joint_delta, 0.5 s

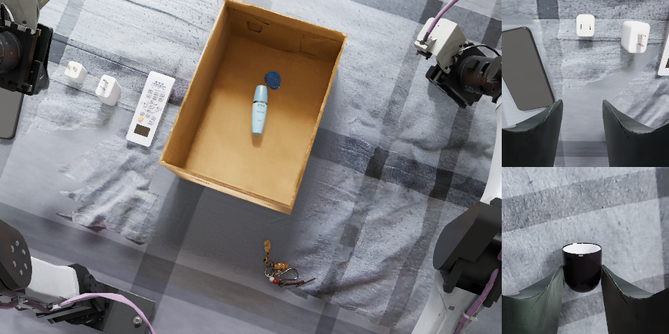R joints 0 150 137 -58 -29 -75, 571 -202 36, 29 48 -83, 95 -24 19, 35. L joints 34 98 85 -59 13 32, 305 431 155, 37 -1 -93, 0 -100 1, 40. Camera 140 13 965, 17 6 -98, 33 -94 0

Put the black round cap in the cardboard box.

R500498605413493499465 L500500500500500500501
